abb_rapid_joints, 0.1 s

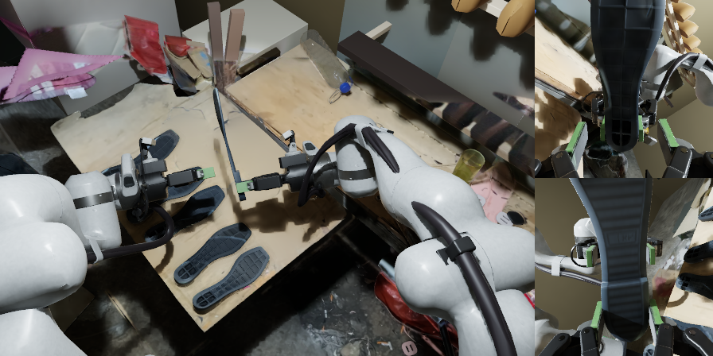R joints 14 40 7 -99 87 96 -78, 524 161 219, -29 95 -3, 51 13 -85, 47. L joints 46 20 -26 -132 -84 97 92, 542 228 245, 34 -94 0, -47 -17 87, 74. Camera -4 43 1206, 49 5 -87, 10 -99 0
T_ROB_R: MoveAbsJ [13.7,39.7,7.2,-99.2,87.5,96.5,-78.4], vmax, fine, tool0;
T_ROB_R: g_MoveTo 47.3;
T_ROB_L: MoveAbsJ [46.2,20.0,-26.2,-132.0,-84.4,97.1,91.7], vmax, fine, tool0;
T_ROB_L: g_MoveTo 74.1;

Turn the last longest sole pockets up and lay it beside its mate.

T_ROB_R: MoveAbsJ [13.8,39.5,7.1,-99.3,87.3,96.7,-78.2], vmax, fine, tool0;
T_ROB_R: g_MoveTo 7.9;
T_ROB_L: MoveAbsJ [45.9,20.4,-26.2,-131.7,-84.5,97.1,91.8], vmax, fine, tool0;
T_ROB_L: g_MoveTo 74.3;
